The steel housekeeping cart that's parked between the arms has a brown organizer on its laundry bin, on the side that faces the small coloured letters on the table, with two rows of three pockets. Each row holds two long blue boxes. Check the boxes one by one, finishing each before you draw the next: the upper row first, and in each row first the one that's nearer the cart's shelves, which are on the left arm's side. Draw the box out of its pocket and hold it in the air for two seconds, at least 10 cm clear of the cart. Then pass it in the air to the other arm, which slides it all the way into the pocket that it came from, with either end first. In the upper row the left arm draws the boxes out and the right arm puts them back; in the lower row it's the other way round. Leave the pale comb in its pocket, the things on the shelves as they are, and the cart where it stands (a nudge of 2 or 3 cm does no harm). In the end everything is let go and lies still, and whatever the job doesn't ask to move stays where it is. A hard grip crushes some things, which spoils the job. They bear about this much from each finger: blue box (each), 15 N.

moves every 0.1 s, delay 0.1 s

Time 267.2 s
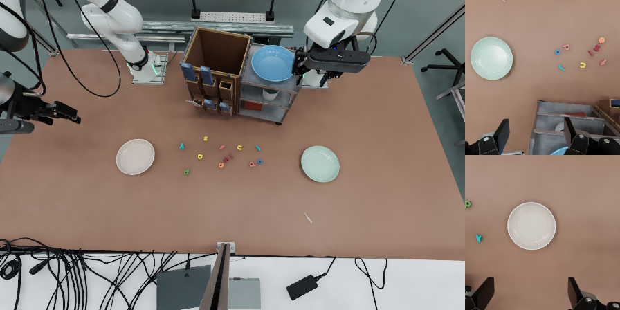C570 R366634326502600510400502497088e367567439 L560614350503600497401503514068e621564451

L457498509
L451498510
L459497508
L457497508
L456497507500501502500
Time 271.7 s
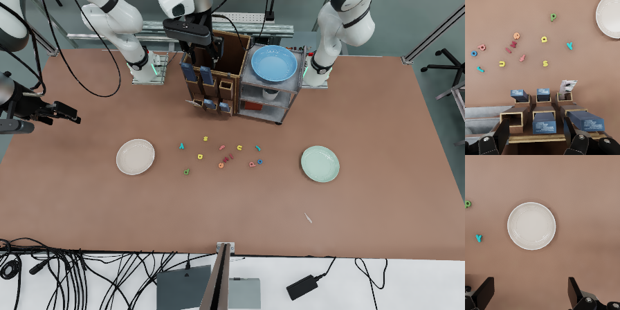C570 R366634326502600510400502497088e367567439 L478625378498599489403501526068e585584429

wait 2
L499501503
L499502507499499501500
L499509514497499501500
L501516520496499501500
L507524523494499500500
L513528522493499499500
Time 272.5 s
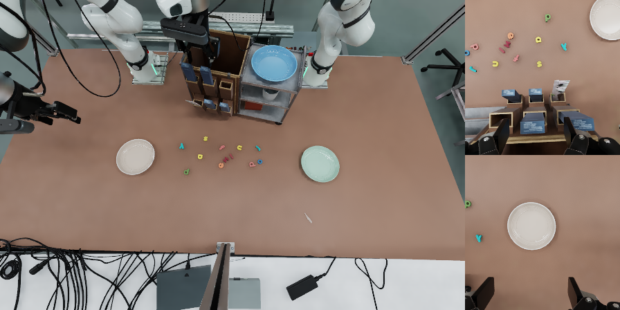C570 R366634326502600510400502497088e367567439 L473628381495599488403498525068e586583430

L519529517493498498500
L522529512493498498500
L523521506494498498500
L522520503495498498500
L522525503497498498500
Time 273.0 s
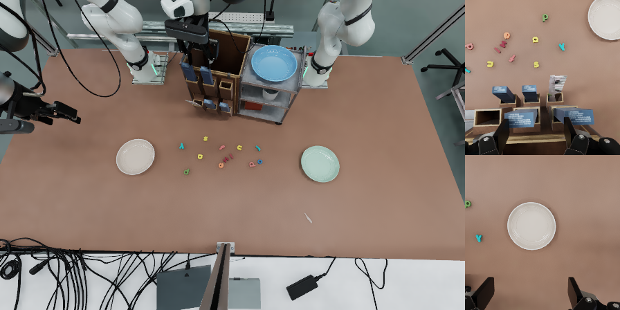C570 R366634326502600510400502497088e367567439 L472635387493598481403498525068e590578435

L520527503498498498500
L520531504500498497500
L520534505501498496500
L519537505502498496500
L519540506502498496500
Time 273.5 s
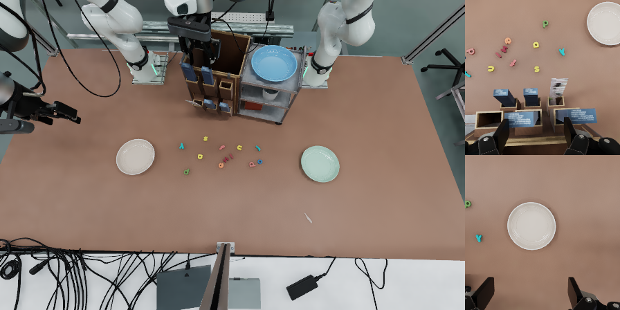C570 R366634326502600510400502497088e367567439 L473635387491597477403497525068e593575437

L519541507503498496500
L519544508503498495500
L519547509504497495500
L519547509504497494500
L519546509505497494500
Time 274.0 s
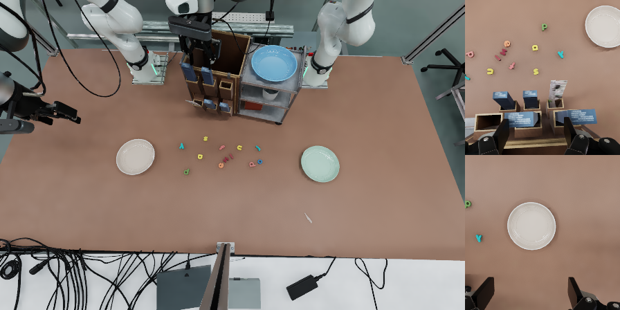C570 R366634326502600510400502497088e367567439 L473635386490596475403497526068e594575438

L519546509505497494500
L519546509505497494500
L519546509505497494500
L519546509505497494500
L519546509505497494500
L519546509505497494500
L519546509505498494500
L519546509505498494500
L519546509505498494500
L519546510505498494500
L519546510505498494500
L500500500500500500500
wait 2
L502502499
L502503498
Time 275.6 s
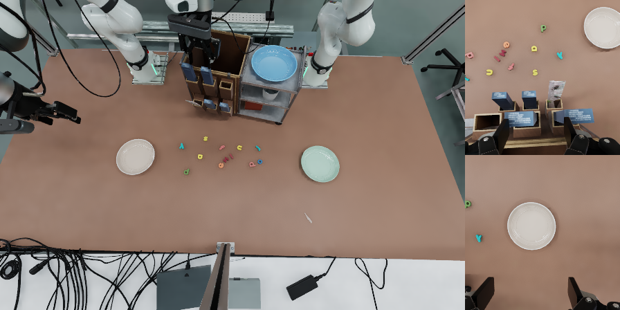C570 R366634326502600510400502497088e367567439 L472634387489596474403496526068e594575438

L503503498
L503503498
L502502499
L502502500
L501501501
L501501502
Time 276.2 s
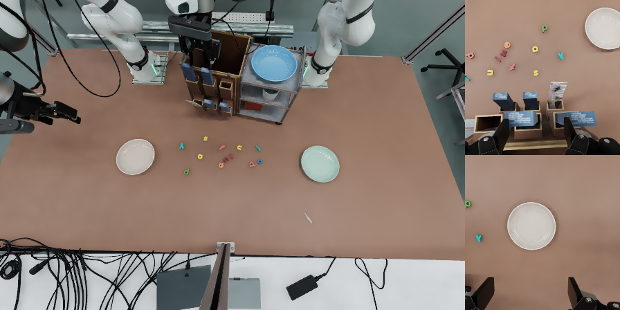C570 R366634326502600510400502497088e367567439 L473635386490596474403496525068e594575438

L501501502
L501499501
L502497500502500499500
L506494498504499498500
L509491498506499497500
L510491498506499497500
L509492499506500498500
L509494501507500499500
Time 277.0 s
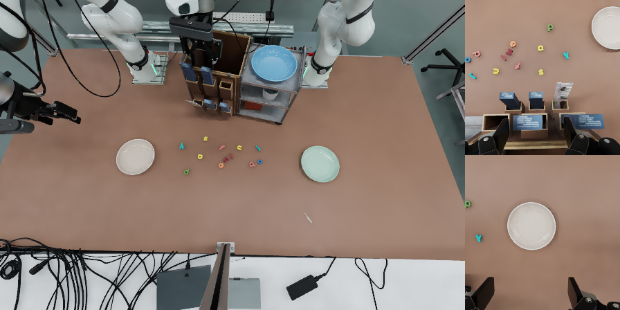C570 R366634326502600510400502497088e367567439 L475634384493597475403499523068e594575437

L508496503507501499500
L509496503506501499500
L509497502506501500500
L507496503505501500500
L506496503505501500500
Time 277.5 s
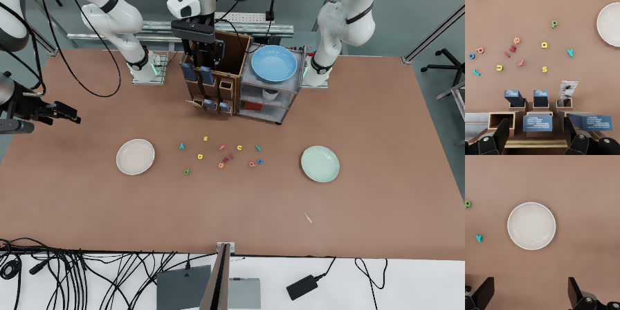C570 R366634326502600510400502497088e367567439 L477634384495597478402500522068e594575437

L505495504504502500500
L504495505504502500500
L504495505504502501500
L504495505504501501500
L504495503503501500500
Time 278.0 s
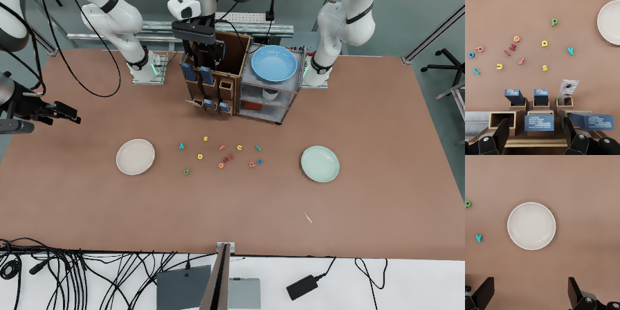C570 R366634326502600510400502497088e367567439 L478634384495598480403500523068e594575437

L504495502
L503495502
L501497503
L501499502
hold
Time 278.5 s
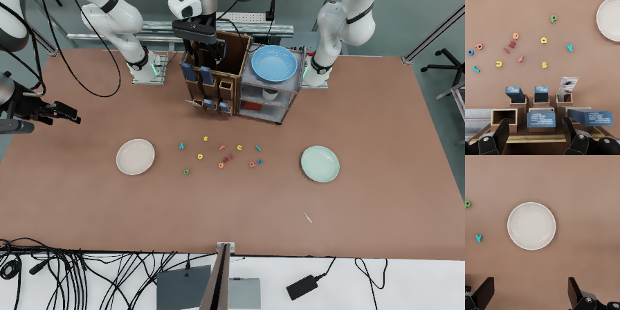C570 R366634326502600510400502497088e367567439 L478633384495598482403499523068e594575436

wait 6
L501504501
L500506503
L500511504
L499515506499500501500
L498518506
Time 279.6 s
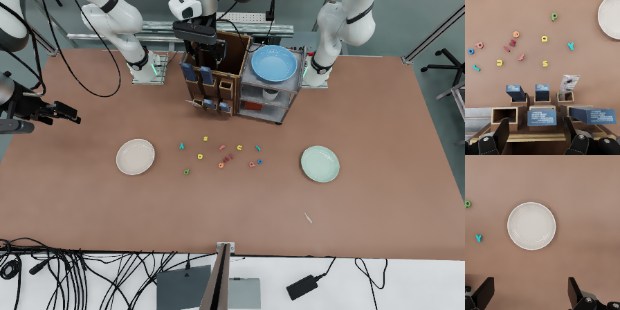C570 R366634326502600510400502497088e367567439 L479634385496598483403500524068e594575436

L497520506498499502500
L498520505497498502500
L498518504497498502500
L498513502497498502500
L498510501497498502500
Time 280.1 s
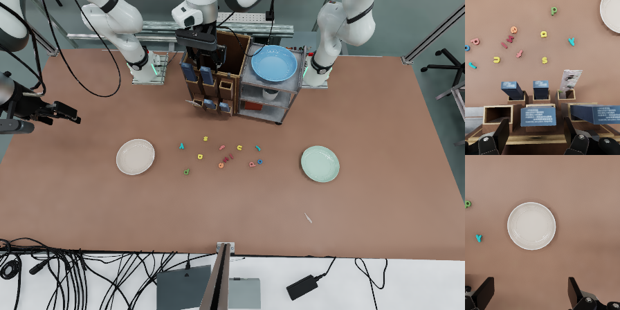C570 R366634326502600510400502497088e367567439 L479642388496598482403501524068e595574437

L498508500497498502500
L498508499497498502500
L497508499497499502500
L497509499497499502500
L497509498497499502500
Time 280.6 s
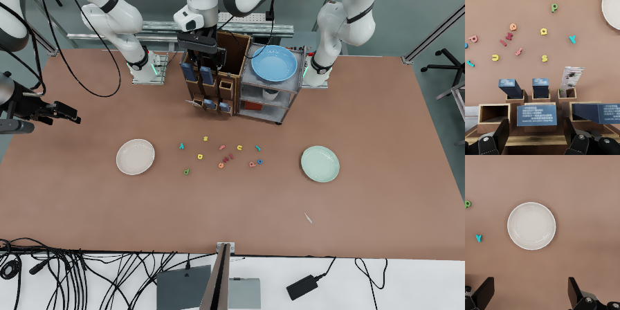C570 R366634326502600510400502497088e367567439 L479645389496598482403501524068e595574438

L497506498497498502500
L498503497497498502500
L498501496497498502500
L497500496497499502500
L497499496497499502500
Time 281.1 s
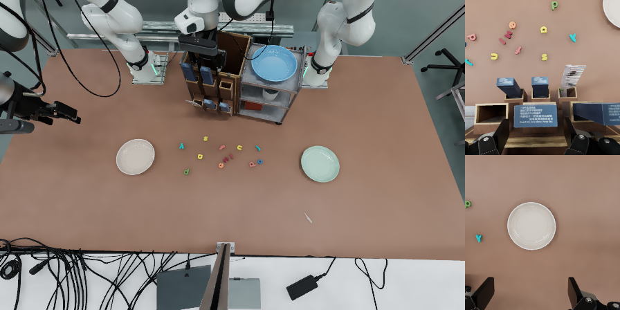C570 R366634326502600510400502497088e367567439 L479647389496598482403501524068e595574438

L497499496497499502500
L498500497497499501500
L500500497497499500500
L500500496
L500500497
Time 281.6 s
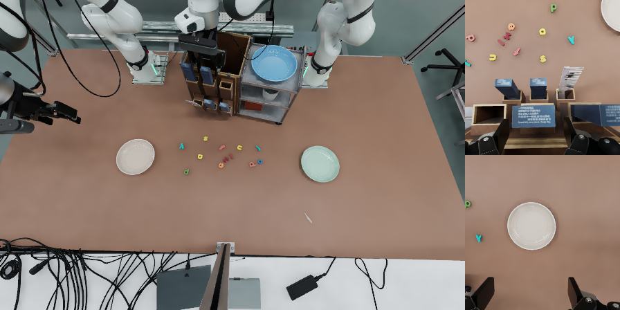C570 R366634326502600510400502497088e367567439 L478647389495598481403499523068e596574438

L499500498
hold
hold
hold
hold
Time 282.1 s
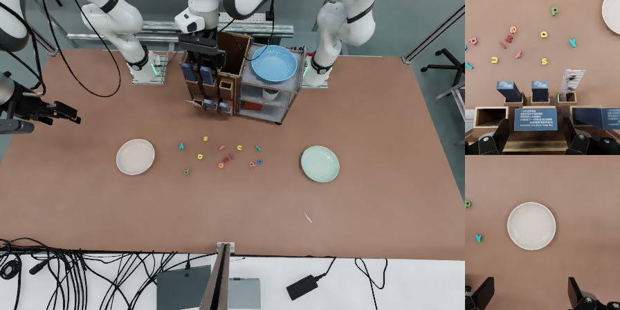C570 R366634326502600510400502497088e367567439 L478647388495598479403500523068e596574438

hold
hold
hold
hold
hold
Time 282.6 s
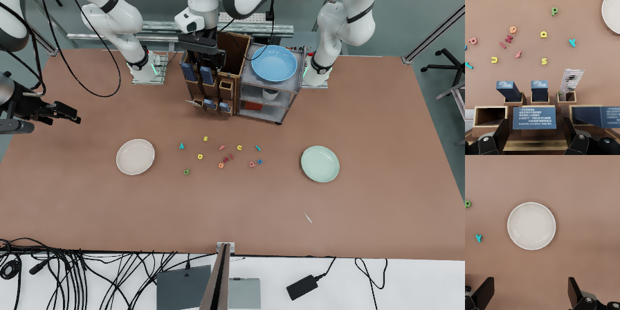C570 R366634326502600510400502497088e367567439 L478647389495598479403500523068e596574438

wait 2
L499500500500500500480
L499500500500500500480
L499500500500500500480
L499500500500500500495
hold
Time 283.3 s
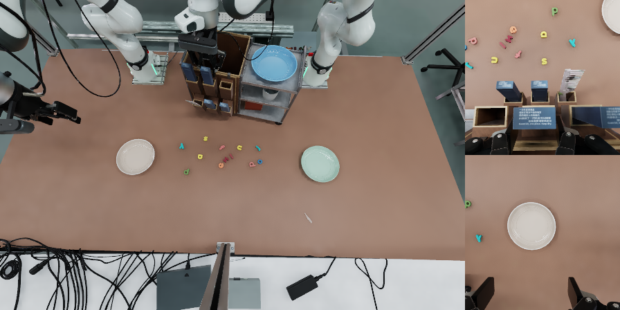C570 R366634326502600510400502497088e367567439 L478647389495598479403500523048e596574438

hold
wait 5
L500500500500500500485
L500500500500500500485
L500500500500500500485
L500500500
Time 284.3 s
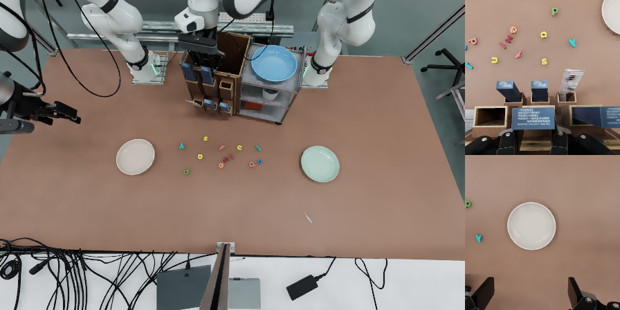C570 R366634326502600510400502497088e367567439 L478647389495598479403500523034e596574438

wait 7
L500495499
L500490498501500501500
L500480497
L502472497501500502500
L504464496
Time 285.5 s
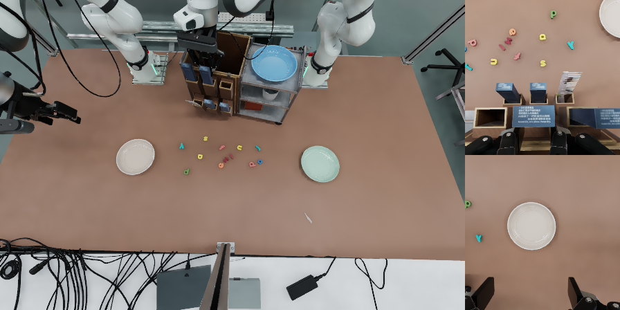C570 R366634326502600510400502497088e367567439 L477644388494597478403499522033e596574438

L506460496502500502500
L508457496503501502500
L509456497503501503500
L510455498504502503500
L511456499505502504500
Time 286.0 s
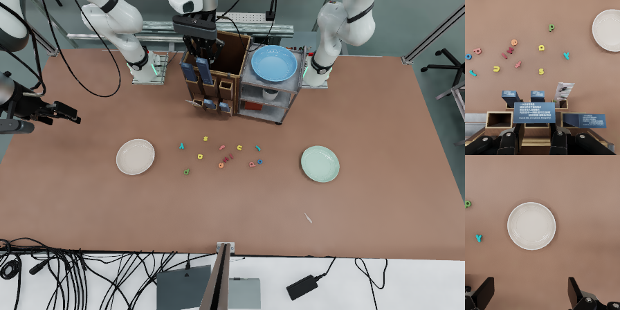C570 R366634326502600510400502497088e367567439 L477631384491597476402496520033e596574438

R505499503499501498479 L513457497506502503500
R511499505499501496479 L515459494506502503500
R523498511498503492479 L513466483505502501500
R533497516496504488495 L511473474505503501500
R534496519496505487500 L507481473505503501500
